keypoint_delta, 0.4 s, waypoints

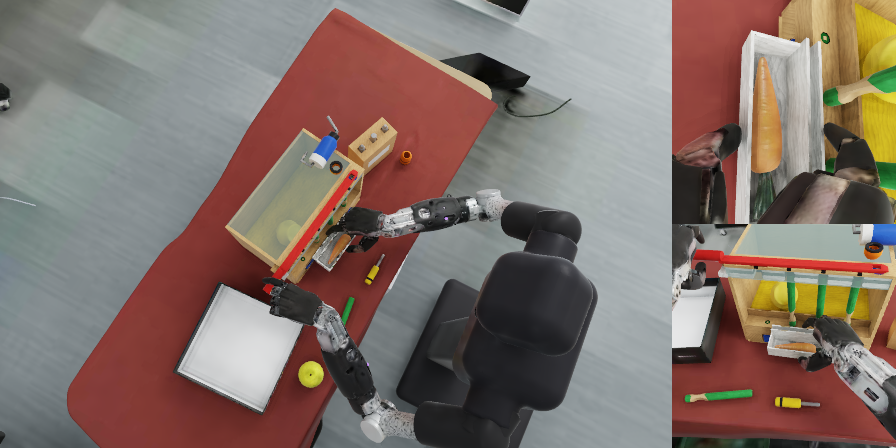R 7 1345 278, -64 75 -15, -70 -50 51, 64, tips 20 -5 141, 23 82 146, 4 36 87, -12 31 84, -31 30 83. L -148 1165 136, -70 50 51, -41 -86 29, 34, tips 14 16 140, 13 73 146, 15 37 84, 30 31 80, 47 27 75. Camera 1409, 0 97 23, 100 0 0

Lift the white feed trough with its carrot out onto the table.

R495476503478481515542532470t500500500i500500500 L538509474506479519512495524t500501500i500500500
